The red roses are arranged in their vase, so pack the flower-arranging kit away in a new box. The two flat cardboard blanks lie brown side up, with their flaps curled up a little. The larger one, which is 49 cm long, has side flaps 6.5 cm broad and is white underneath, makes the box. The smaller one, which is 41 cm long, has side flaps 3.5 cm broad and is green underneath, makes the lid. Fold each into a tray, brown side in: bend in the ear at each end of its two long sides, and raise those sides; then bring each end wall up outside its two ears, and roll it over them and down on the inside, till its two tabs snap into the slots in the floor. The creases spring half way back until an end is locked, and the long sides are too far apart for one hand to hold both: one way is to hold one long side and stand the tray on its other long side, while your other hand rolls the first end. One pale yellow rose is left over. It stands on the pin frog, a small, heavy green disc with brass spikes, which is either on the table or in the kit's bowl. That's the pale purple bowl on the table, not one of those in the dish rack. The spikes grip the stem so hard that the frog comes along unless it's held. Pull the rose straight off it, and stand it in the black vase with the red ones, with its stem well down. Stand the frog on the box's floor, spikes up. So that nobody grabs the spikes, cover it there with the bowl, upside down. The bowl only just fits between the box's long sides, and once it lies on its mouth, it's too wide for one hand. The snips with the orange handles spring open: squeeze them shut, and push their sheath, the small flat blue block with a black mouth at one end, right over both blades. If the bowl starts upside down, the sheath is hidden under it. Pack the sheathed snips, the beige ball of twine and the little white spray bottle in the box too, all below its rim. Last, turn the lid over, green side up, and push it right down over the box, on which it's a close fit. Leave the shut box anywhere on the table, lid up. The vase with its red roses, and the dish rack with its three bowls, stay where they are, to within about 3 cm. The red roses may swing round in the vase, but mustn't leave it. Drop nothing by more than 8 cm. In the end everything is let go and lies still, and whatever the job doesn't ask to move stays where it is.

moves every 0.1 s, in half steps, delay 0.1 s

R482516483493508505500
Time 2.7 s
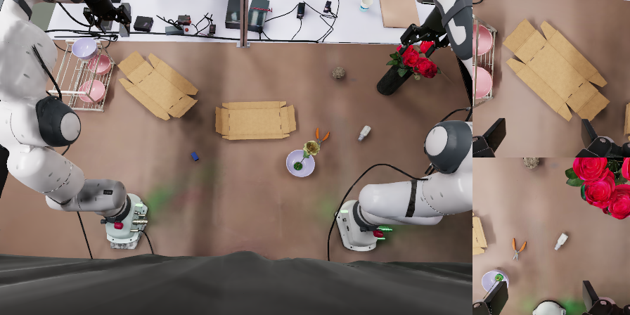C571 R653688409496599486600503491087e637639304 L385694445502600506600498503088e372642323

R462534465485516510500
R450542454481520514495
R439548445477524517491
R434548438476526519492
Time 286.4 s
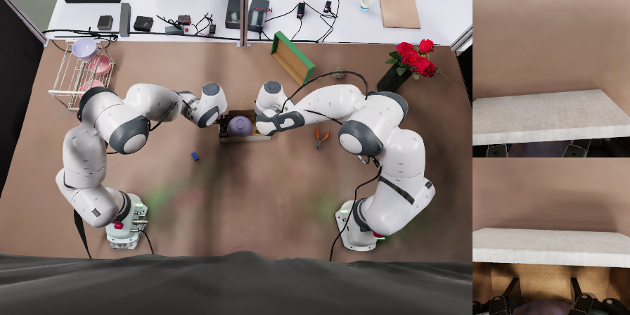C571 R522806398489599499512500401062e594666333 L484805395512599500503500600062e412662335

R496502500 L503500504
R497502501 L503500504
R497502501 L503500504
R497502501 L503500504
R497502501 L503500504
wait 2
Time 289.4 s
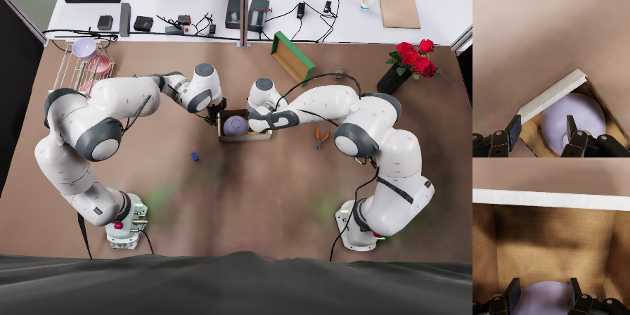C571 R513800399488599498513500401062e592667333 L475778393506600496557499582057e399649325

R544398488 L458480481505526507500
R566418480500490500500 L458478481505528507500
R588436474499480502500 L457478483507530508500
R611446470496472503500 L455478482507534508500
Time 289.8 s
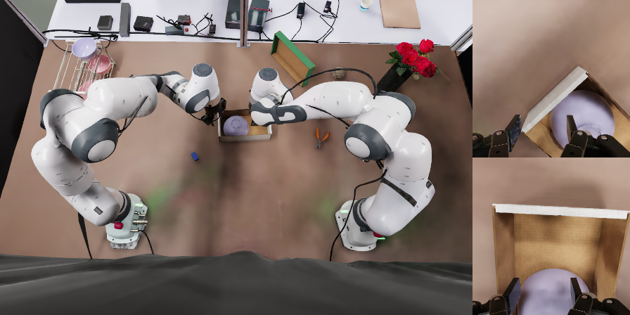C571 R517788400488599499514500401062e597661329 L473776392505600496568499573057e398647324

R598452472496478503500 L460480482507526508500
R601450472496476503500 L460480482505526507500
R601448467496472503500 L458480481507530508500
R607446464496468503500 L456478480507534508500
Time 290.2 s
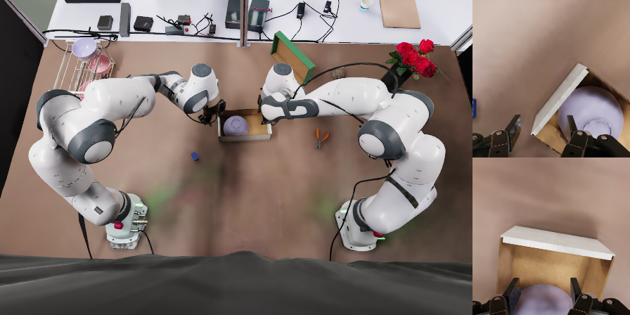C571 R528784399486599494527498404062e604655327 L471775391504600496578499563057e396646323

R589452467499476502500 L459480484508526507500
R594456468499476502506 L460480482506528506500
R600462464499472502506 L458482481506530506500
R610466463498468503506 L456482480506534506500
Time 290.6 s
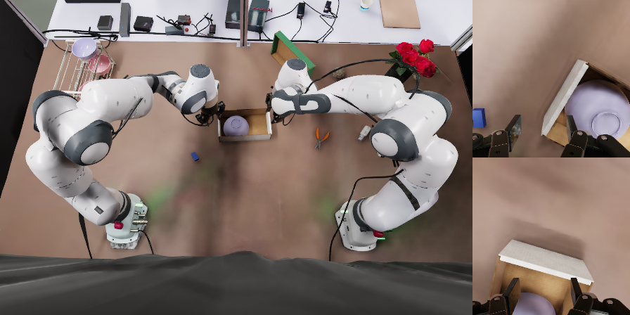C571 R539780398485598491540497409065e610651325 L469775390503600496586499551057e395645322

R592470467499478502500 L461484483506526506500
R595476469499478502500 L461482483508528507495
R599482466499474502500 L461482483508530507495
R608486462496468503500 L458482481508534507500
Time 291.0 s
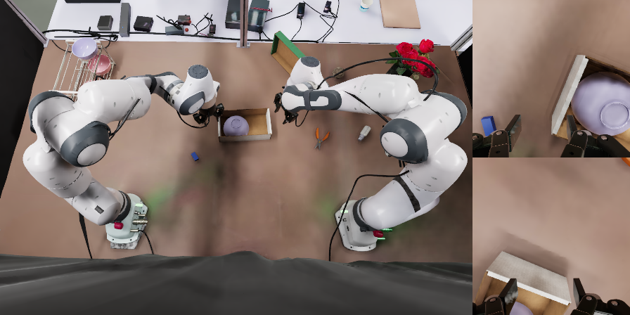C571 R551779397485598487553497415068e615648322 L467774389503600496593499538055e394645320

R592484467497476501500 L461484483506526506500
R594486468499478502505 L461484483506526506500
R596488467499474502505 L461484483508530507500
R607492464498470503500 L460484482508534507500
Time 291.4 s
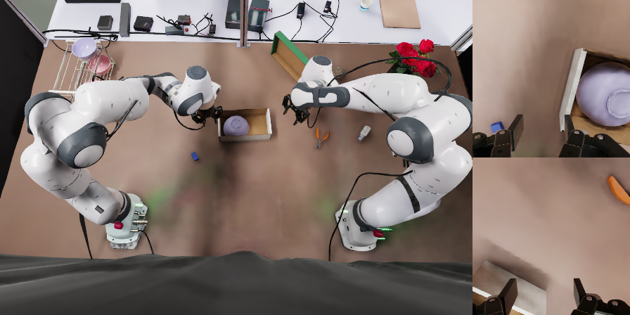C571 R562781395485597483564496423071e619647321 L465774387502600496597499524052e393644319

R592490467499478502500 L461484483509526505500
R595490469499478502500 L461484483507526504500
R600490469499474502500 L461486483507530504500
R608492467498470503500 L461486483507534504500
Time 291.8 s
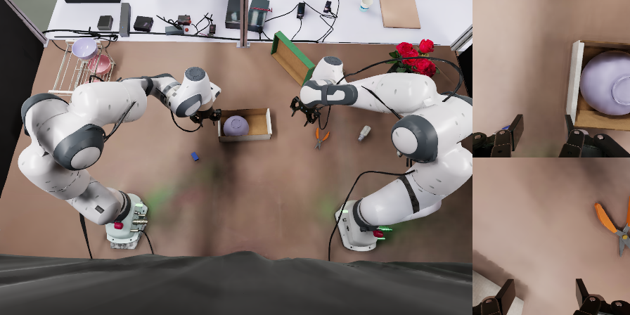C571 R574783394485597479574497433073e622646321 L463773386501600496599499510052e391643318

R591488468499478502500 L465488485507526504500
R595490469499478502500 L465488485507526504500
R597490465499474502500 L465486485508530502500
R605492465499472502500 L466486483508532502500
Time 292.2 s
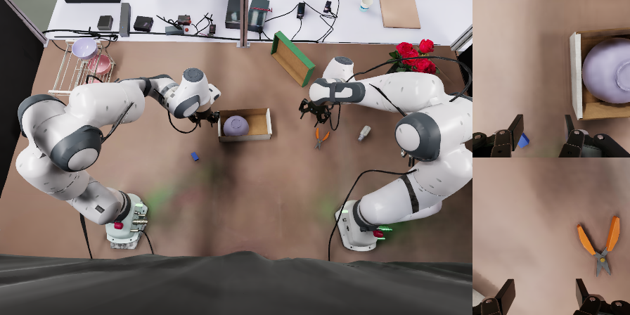C571 R585784393486596476583498444073e625645321 L461773384501600495600499496052e390642317

R592488467498478499500 L467486486508526502500
R587488468499480497506 L469488485508522502500
R577486470499480497506 L471488486508520502500
R574486470500480496506 L473490487509520500500
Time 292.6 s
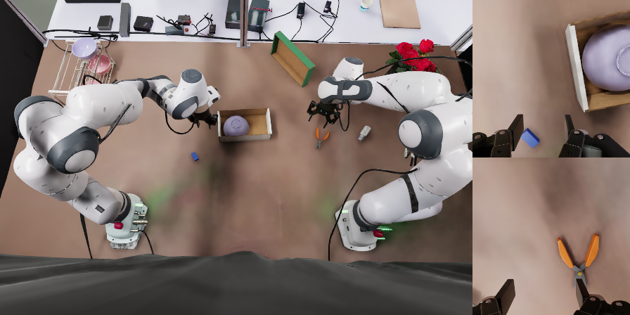C571 R595786391485595472588500453076e627645321 L459773383500600495598499483052e389642315

R571486471501482494500 L474490490509516500500
R566486473501486494500 L475488491509514500500
R560486471501488494500 L475488491508512502500
R557486472501488494500 L477488492508510502500
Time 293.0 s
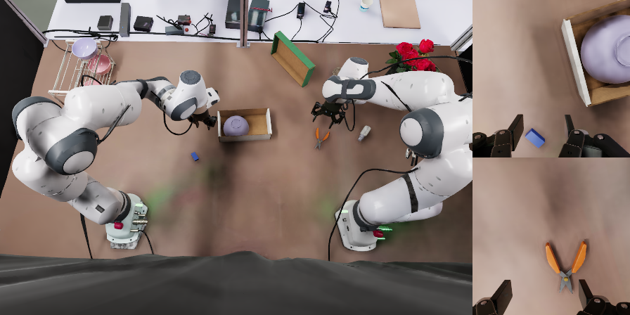C571 R601787391486595471592501460079e629645321 L458773382500600496597499475052e389641315

R554484473501488494500 L477488492508510502500
R554484473501490494500 L476488494508508502500
R553484475501490494500 L476488494508508502500
R549484475502492492500 L476488494508506502500
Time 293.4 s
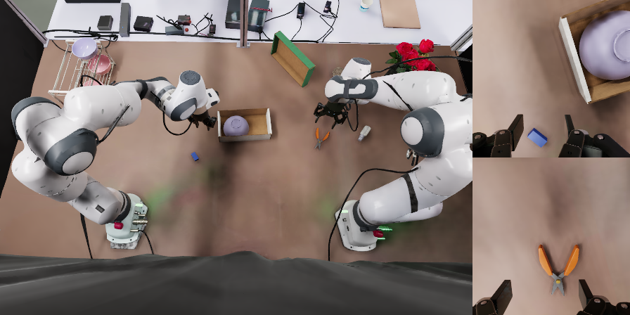C571 R604787390486594470593502464079e629645321 L458773382500600496596499471052e389641314

R541484475502494492500 L478490494508506502500
R535482474502494492500 L478490494508504502500
R533482475502496492500 L478490494508502502500
R533482475502496492500 L480490495508502502500
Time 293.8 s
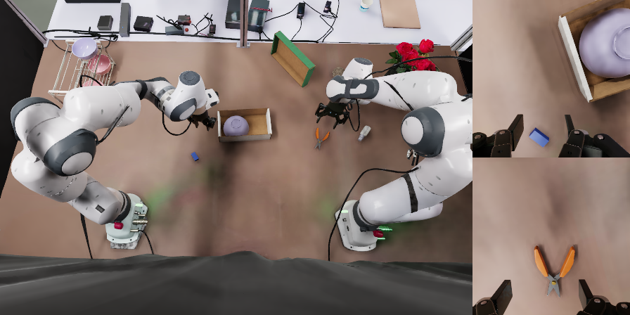C571 R606788390487594470594502465079e630645321 L457773382500600496595499469052e388641313

R533482475502496492500 L486490497506500501500
R528482479501498494500 L492494498
R519482486
R510486494
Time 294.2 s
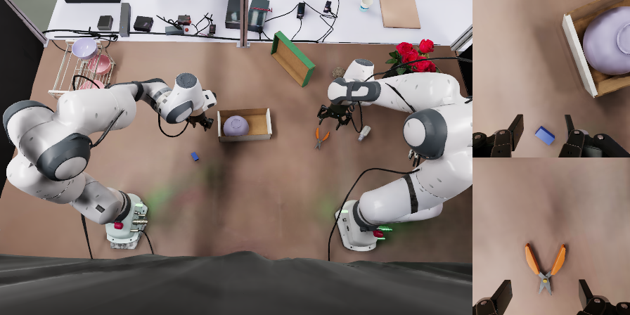C571 R609787387489595470594500467079e630644319 L455771381499600499595500468052e386640311

R503492499 L505504503
L505504503
R498504503 L505504503
R498506503 L505504503
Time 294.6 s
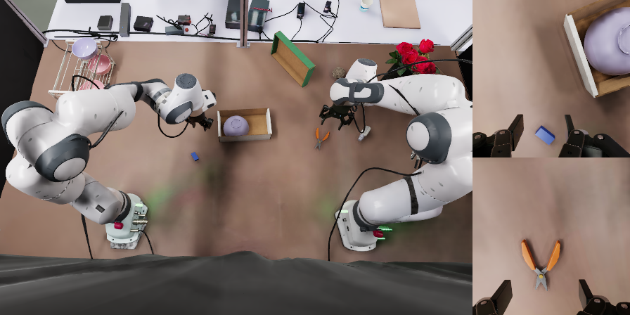C571 R610784386490595471594500467079e630643316 L455771381499600500595501469052e386639310

R498506503 L505504503
R498506503 L505504503
R498506503 L505504503
R498506503 L505504503
R497506505 L505504503
R497506505 L505504503
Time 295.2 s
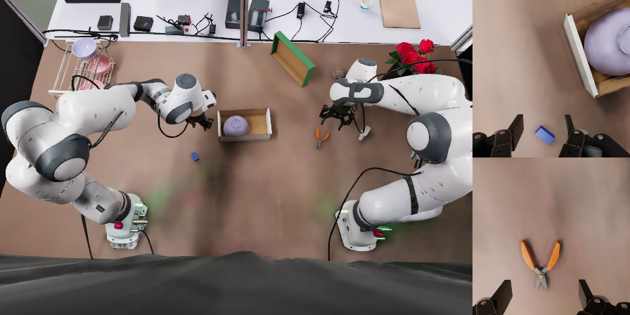C571 R610785386490595470594499466079e630643316 L455771381499600500595501469052e386639310

R497504505 L505504503
R498502508 L503502502
R498500508
R498500508
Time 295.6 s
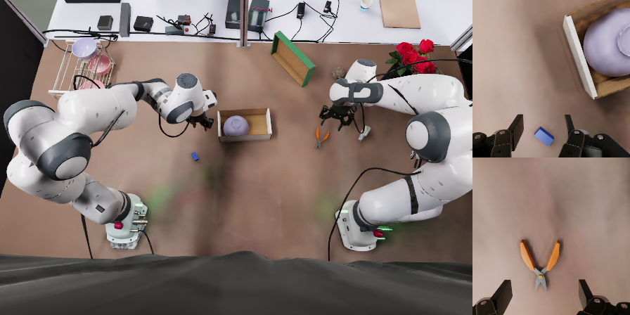C571 R610785386490595470594499466079e630643317 L455772381499600499595501469052e386640311

R497500505
hold
hold
hold
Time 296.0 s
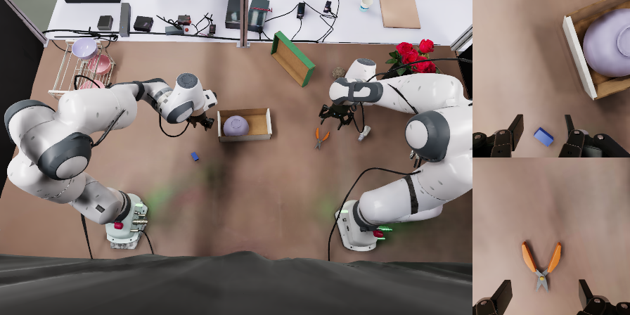C571 R610785387490595470594499466079e630644318 L455772381499600499595501469052e387640311

hold
R495528497500502500500 L492500493500516500500
R490558494500506500500 L488500489500532500500
R489562496501506498500 L486500488501532498500
R486580492500508500507 L480500482501540498500
R484588491502508501507 L475500479499546497500
